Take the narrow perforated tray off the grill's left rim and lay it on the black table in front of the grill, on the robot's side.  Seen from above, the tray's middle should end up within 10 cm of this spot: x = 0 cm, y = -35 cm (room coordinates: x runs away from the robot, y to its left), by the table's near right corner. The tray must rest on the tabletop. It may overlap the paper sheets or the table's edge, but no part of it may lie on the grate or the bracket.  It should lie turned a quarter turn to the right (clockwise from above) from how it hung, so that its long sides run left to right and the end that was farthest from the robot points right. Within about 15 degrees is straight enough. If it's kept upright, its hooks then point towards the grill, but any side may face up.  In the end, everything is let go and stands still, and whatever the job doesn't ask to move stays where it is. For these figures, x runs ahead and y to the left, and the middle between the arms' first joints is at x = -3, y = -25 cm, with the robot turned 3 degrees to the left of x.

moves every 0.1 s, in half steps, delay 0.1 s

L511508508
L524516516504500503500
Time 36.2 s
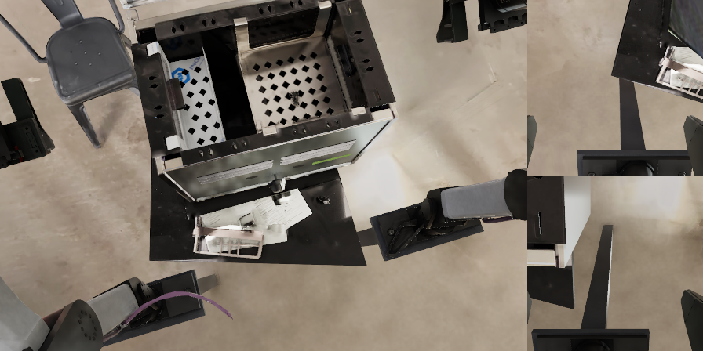C577 R583640345486589544596501528087 L413639296488588545597500526087

L555538537508500503489
L582552549511500506489
L601562554513496506483
L603568556513490506489
L602572558513486508484
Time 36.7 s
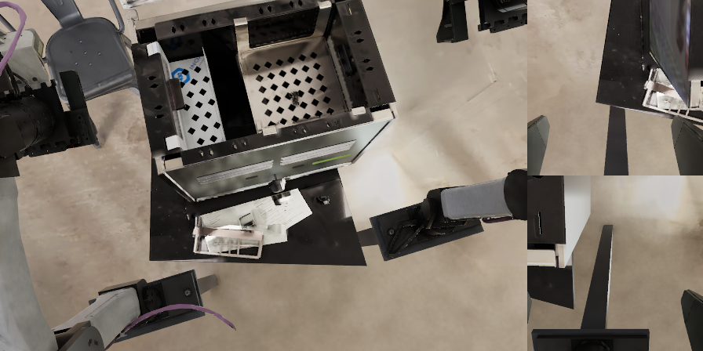C577 R583640345486589544596501528087 L428649307490585552598501518070

L598574559515486508490
L596574561515484508486
L594578563513484510491
L591584564505484509494
L588584562501484506500
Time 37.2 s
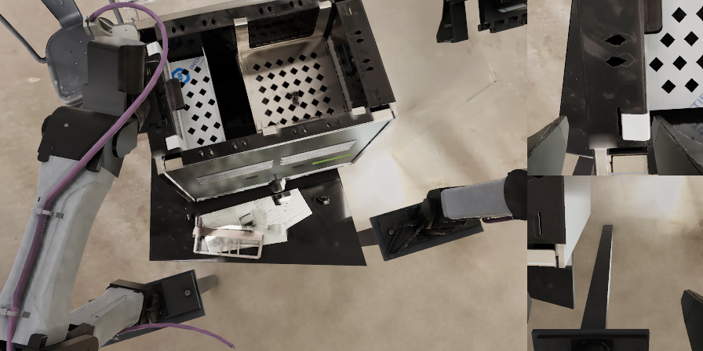C577 R583640345486589544596501528087 L453664322488578561599503517049

L571570555501484504500
L561552550504486503500
L542524541508488501500
L533502537510490500500
L518486529512492500500
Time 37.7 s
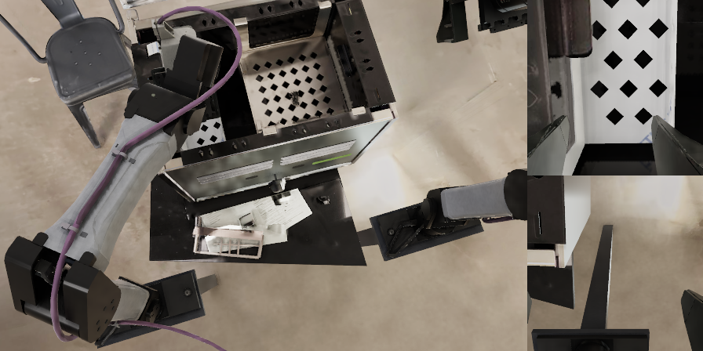C577 R583640345486589544596501528087 L467680329483580557598506520048

L511482524512494500500
L506484517510496501500
L506484517508496501500
L506484515508498501500
L508486515508498499500
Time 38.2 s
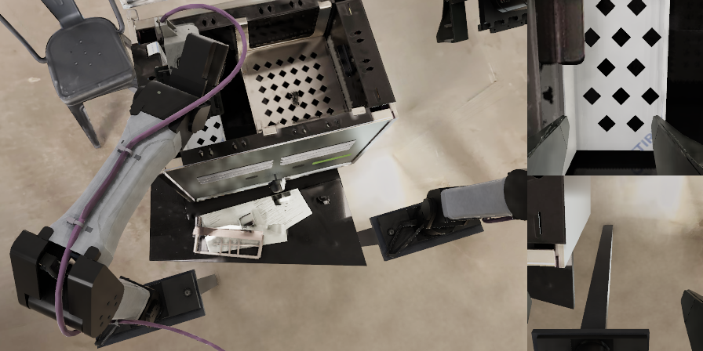C577 R583640345486589544596501528087 L468680331482579558597506522048

L506486515508498501500
L506486515508498501500
L506486513506498501500
L506486513506498501500
L506486513508498501500
L506488513506498501500
L506488513506498501500
L506488513506498501500
L506488513506498501500
L506488513506498501500
L511502518506498501500
L517518519506498501500
L525546520
L528568518
L523582510
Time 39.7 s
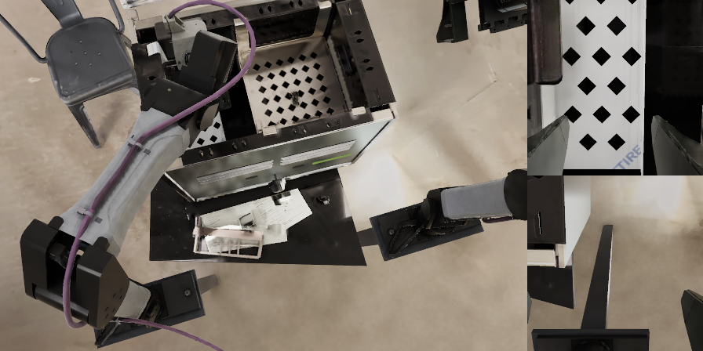C577 R583640345486589544596501528087 L471681335483577562597504522048

L516596504493500505500
L511598508493500503500
L505582505493500503500
L497578504493500505500
L493572507493500503500
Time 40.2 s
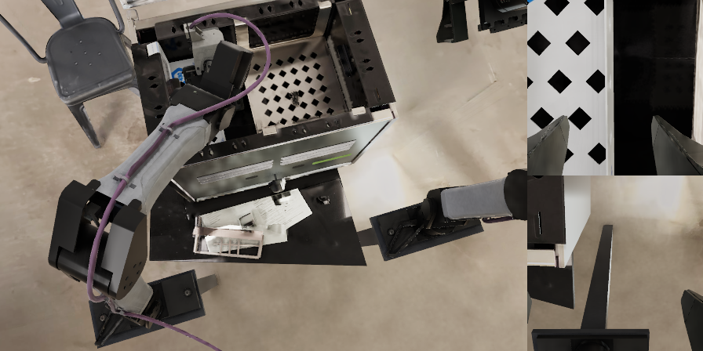C577 R583640345486589544596501528087 L477696341483576563598503522048

L489562504493500503500
L486554496493500505500
L489538492493500503460
L487526490493500503460
L488522488493500503470
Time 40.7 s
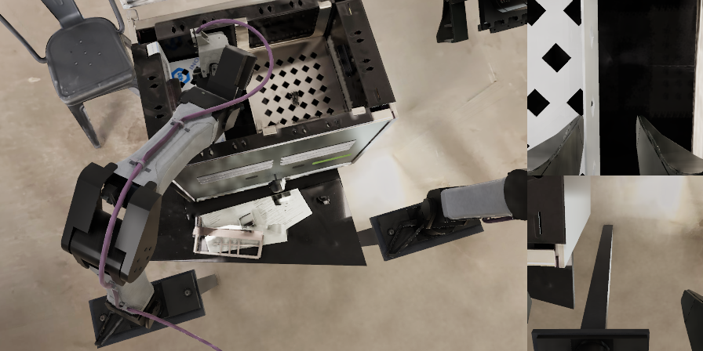C577 R583640345486589544596501528087 L478703343483576563598503522030

L496520489494502499491
L500520490494502499500
L500522490494504497500
L500522490494504497500
L500510490494504497498
L500498490494504497498
L501480492494504497498
L503460492494504497498
L518442501
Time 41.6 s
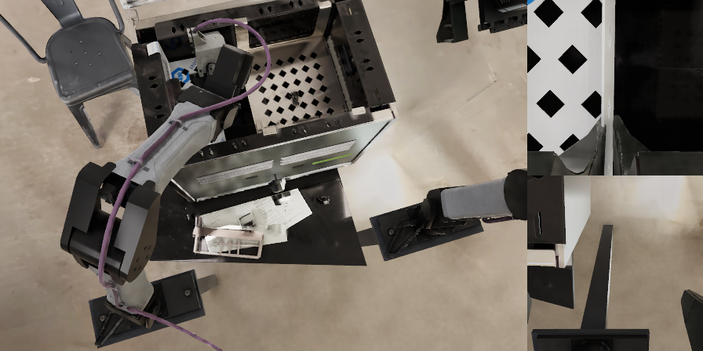C577 R583640345486589544596501528087 L476703343480577561597506524003

L529428508
L536408516506504499497
L545390523510504500497
L543372523512502500498
L534364519510500500498
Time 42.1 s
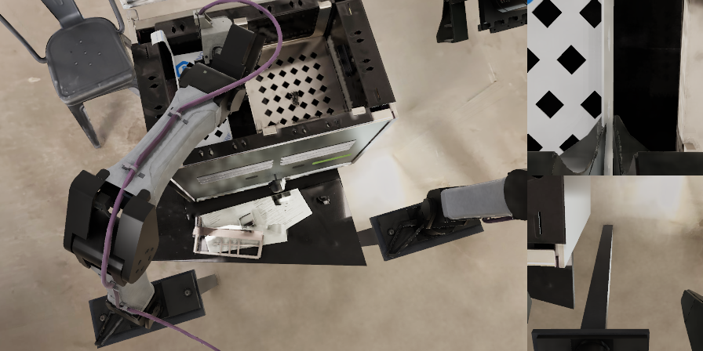C577 R583640345486589544596501528087 L480692342482580557597506522003

L526372518510498500498
L523380520510498500498
L513420518510496501498
L504458515510496501498
L495482507508496503498
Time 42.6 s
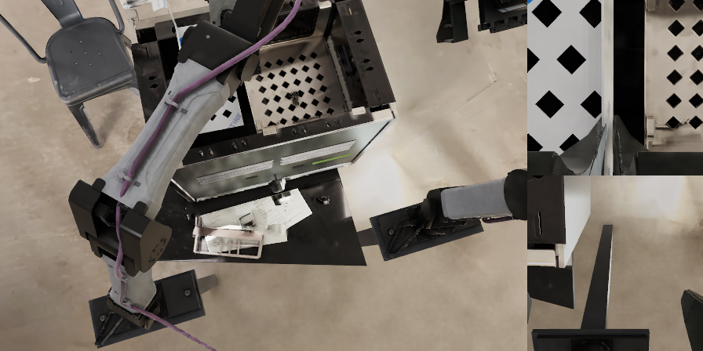C577 R583640345486589544596501528087 L487669344484579559598504521003

L493490505503498505498
L491488505503498505498
L493488505505498505498
L493482505506498503498
L493480505508498503498
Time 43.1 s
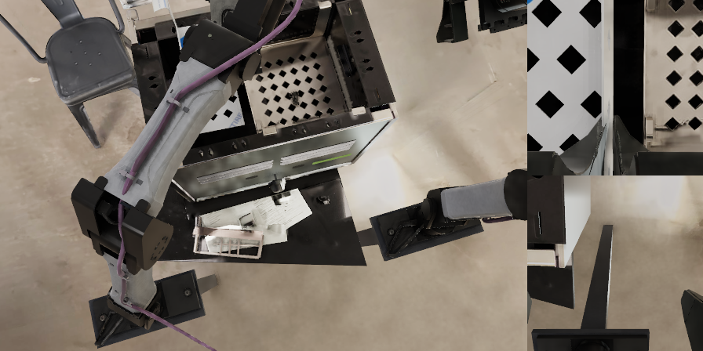C577 R583640345486589544596501528087 L487670344484580558598505521003

L493480505508498503498
L493482505508498503498
L493482505508498503498
L493480505508498503498
L493480505508498503498
L499478492508504503498
L505476479508508503498
L521468440506522503498
L530452405506536501498
L545436375510554498498
L556432359513564494498
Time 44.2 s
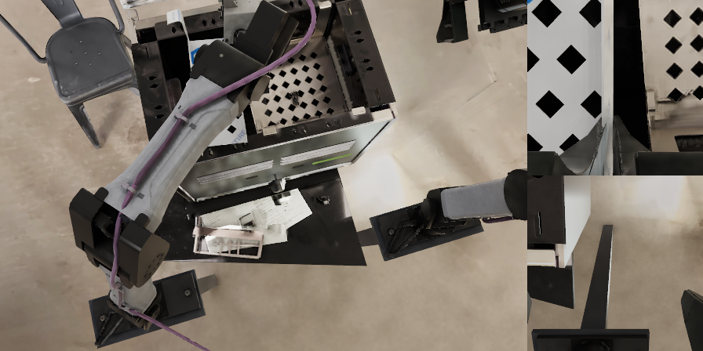C577 R583640345486589544596501528087 L492672335489581558599507509003

L560448345509570495498
L560466343505572497498
L562480346502572498498
L562482346502572498498
L561486347505572497498
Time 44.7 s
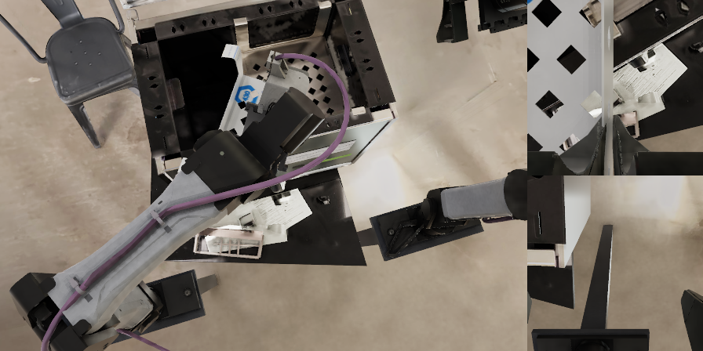C577 R583640345486589544596501528087 L505666303519580557593504465003

L561488349505574493498
L554504358505574493498
L548518368503576494498
L540544383503570496498
L534562394502564498498
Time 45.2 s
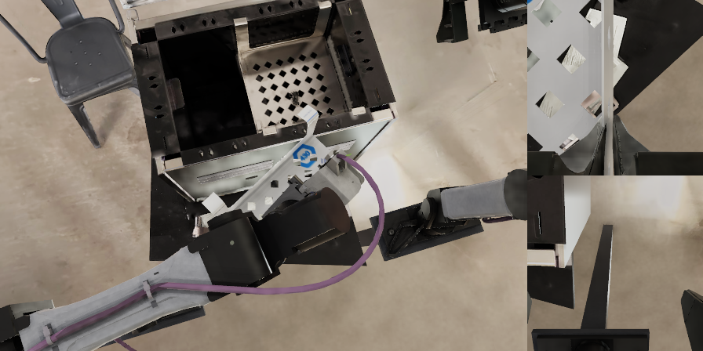C577 R583640345486589544596501528087 L519668274546578542566501425003

L523590413502550498498
L517608426502540498498
L505622450502532500498
L499630467502528500498
L493642481501526504498
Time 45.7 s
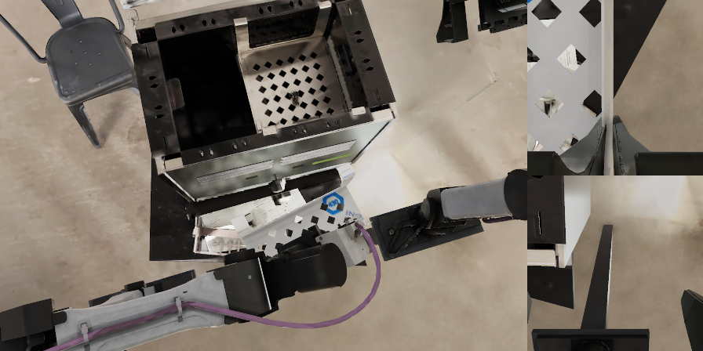C577 R583640345486589544596501528087 L526690260559576527542500409003

L486652484501528506498
L486652486499528506498
L488650488499528506498
L496646489499524506498
L501644494499520506498
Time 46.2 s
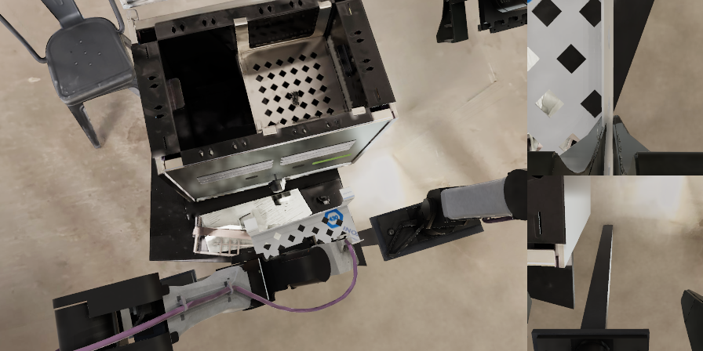C577 R583640345486589544596501528087 L527718257562576520530500404003

L512638500499514506498
L520634503499510506498
L535620507500506502498
L557602513501504494498
L559586513503504492498
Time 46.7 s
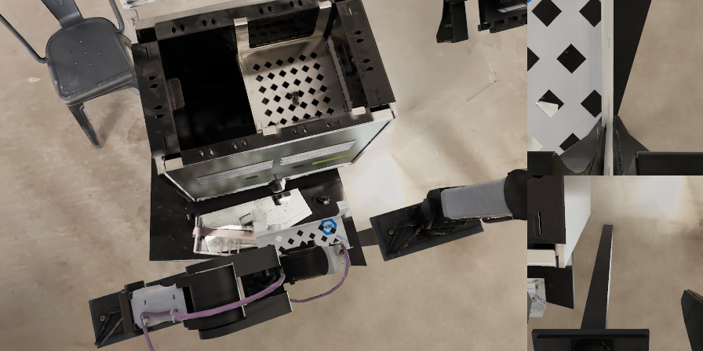C577 R583640345486589544596501528087 L530753257559580515523501403003

L551580510501504494498
L537570508
L531560507501504494498
L527544508501502494498
L525534506501502494498
